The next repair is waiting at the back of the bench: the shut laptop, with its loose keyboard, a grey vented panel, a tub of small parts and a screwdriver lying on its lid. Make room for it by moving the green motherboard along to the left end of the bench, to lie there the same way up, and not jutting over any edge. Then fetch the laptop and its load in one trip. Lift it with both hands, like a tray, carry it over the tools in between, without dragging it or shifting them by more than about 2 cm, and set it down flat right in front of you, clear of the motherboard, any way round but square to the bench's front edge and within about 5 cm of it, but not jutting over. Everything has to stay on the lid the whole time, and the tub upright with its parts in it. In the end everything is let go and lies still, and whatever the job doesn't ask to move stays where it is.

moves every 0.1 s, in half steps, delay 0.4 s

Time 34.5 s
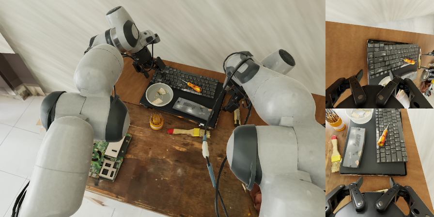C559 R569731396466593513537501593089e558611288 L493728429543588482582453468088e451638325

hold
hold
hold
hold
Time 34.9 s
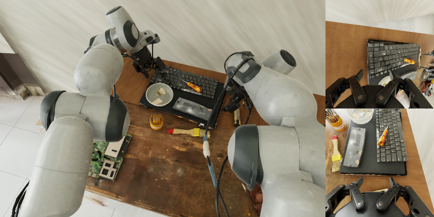C559 R569731396465593513537501593089e558611288 L493728429543588482582453468088e451637325

R499510498 L501506502
R501524497 L503512503
R502522499 L503512503
R499520504 L503512501
R496514506 L503510501
R497516503 L503512501
R499514504 L504512501
R498506505 L504508501
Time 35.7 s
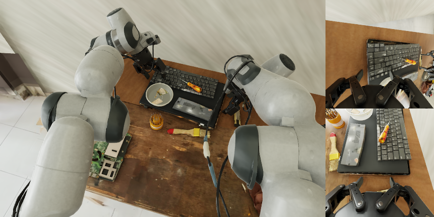C559 R569735395465593513537501593089e559612289 L494730429543588482582453467088e451639326

R496506506 L504506501
R495510504 L504508499
R498510505 L502510499
R499508504 L503508501
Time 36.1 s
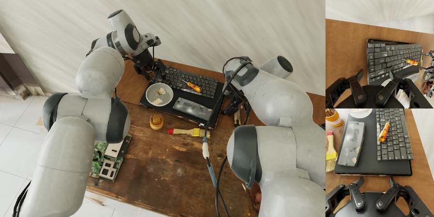C559 R568737396465593513537501593089e559614289 L494732429543588482582453467088e451640326

R499508504 L503508501
R499508503 L501510502
R501508502 L500510500
R501508502 L500510500
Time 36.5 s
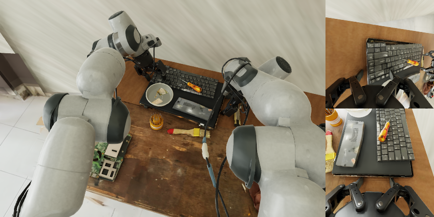C559 R568738396465593513537501593089e559615290 L495733428543588482582453467088e451640326

R501508502 L500510500
R501508502 L500510500
R500508500 L500510500
R500508500 L500510500
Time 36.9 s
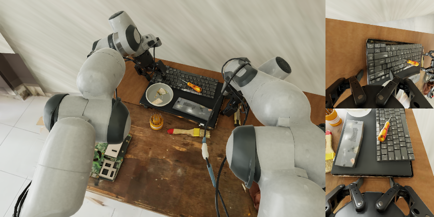C559 R568739396465593513537501593089e559615290 L495733429543588482582453467088e451641326

R500508500 L500510500
R500508500 L500510500
R498502501 L502504499
R498496501 L502498499
R492496503 L508500497
R489498504 L513500494
R487500505 L513502495
R485500505 L509500497
R485500505 L506502498
R485502505 L506500498
R483502506 L509500497
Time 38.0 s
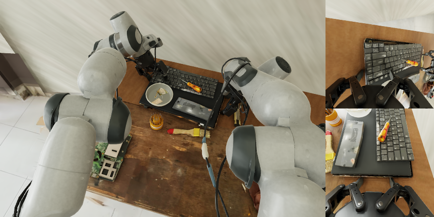C559 R568738396465593513537501593089e558615290 L496733428543588482582453467088e452640326

R482502508 L511500496
R476502510 L516500492
R470502512 L522500490
R470502512 L522500490
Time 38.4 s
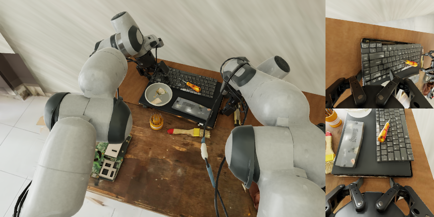C559 R567738397465593513537501593089e558615290 L497733428543589482582453467088e453639325

R465502514 L528500488
R459502516 L533498486
R455502518 L537498485
R500500500500500500500 L500500500500500500500
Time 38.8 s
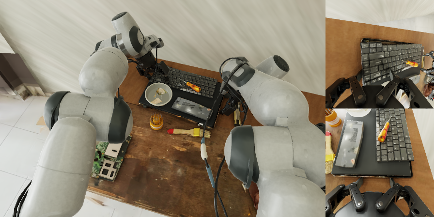C559 R567738397466593513537501593089e558615290 L497733428542589483583455467089e453638325

R500500500 L500500500
R501500497
L504500501
hold
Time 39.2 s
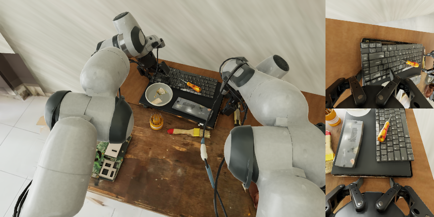C559 R567738397467593513537501593089e558615290 L497734428541590484583456467089e454637325

hold
hold
hold
hold
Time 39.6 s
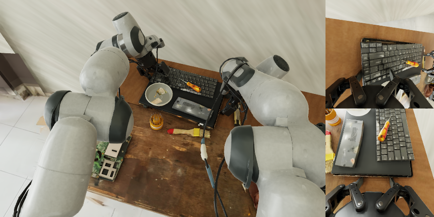C559 R567738396466593513537501593089e558615290 L497734428541590484583455467088e454637325

hold
hold
hold
R502498499501502502500 L494500502499502498500
R506498500 L487500505498502494500
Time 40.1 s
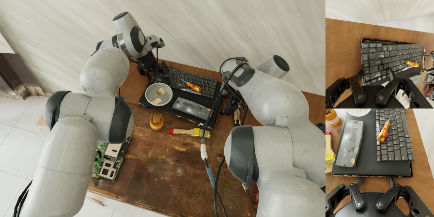C559 R567738396466593513537501593089e558615290 L497734428541590484583455467088e454638325

R508478499 L481484507
R506458498 L477468508
R499436496498506501500 L485452501501508504500
R500432494493514498500 L489448498504516505500
R494452494488524496500 L484464497509526507500
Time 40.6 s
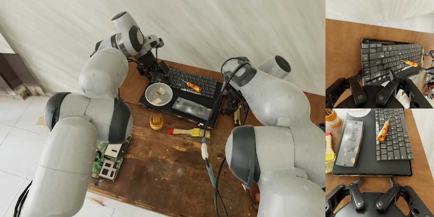C559 R568737396466593513538501593089e558613289 L496733428543588483582453467088e453639325

R490470495485530494500 L478478497511534509500
R490494495484532497500 L477494495511536509500
R492500496484532497500 L480498496513536506500
R495502498485532499500 L477504500514536504500
